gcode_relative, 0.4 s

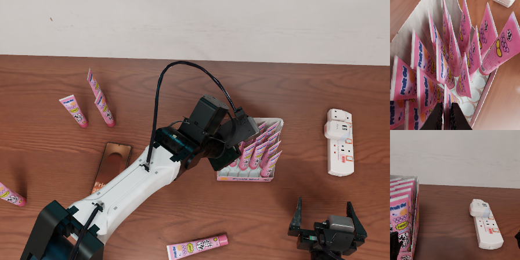R 242 -267 196, 99 -12 -6, -11 -98 15, 96. L 392 -85 165, 32 -59 -74, -89 -45 -3, 6. Camera 75 -4 878, 44 2 -90, 4 -100 0

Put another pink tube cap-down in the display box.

T2 G91 G1 X0.9 Y-1.0 Z-10.5 A0.6 B0.9 C0.0 S0.0
